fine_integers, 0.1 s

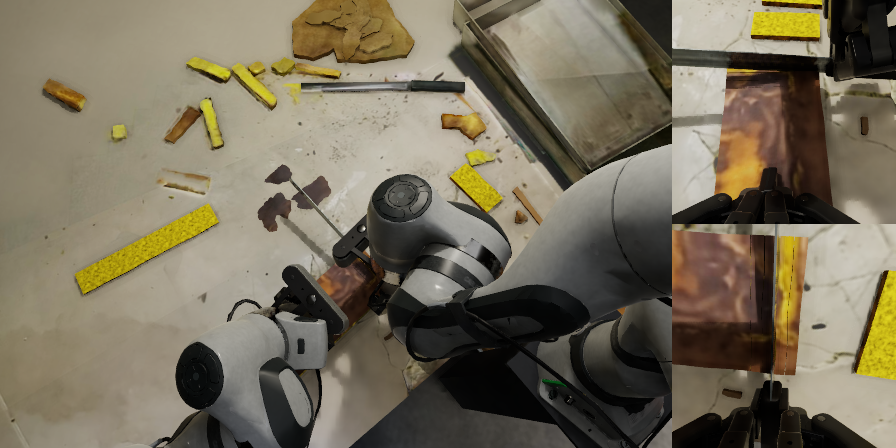R 281 -121 59, -19 2 -98, 14 -99 -5, 17. L 346 3 59, 3 -49 -87, -100 -6 0, 1. Camera 233 58 943, 24 -19 -95, -61 -79 0
28087,-12116,5874,-30843,-2248,2951,1715,34602,263,5868,19961,-18822,5291,75

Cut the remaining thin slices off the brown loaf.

28194,-11713,4670,-31119,-2344,2779,0,34592,257,5873,19961,-18820,5290,45
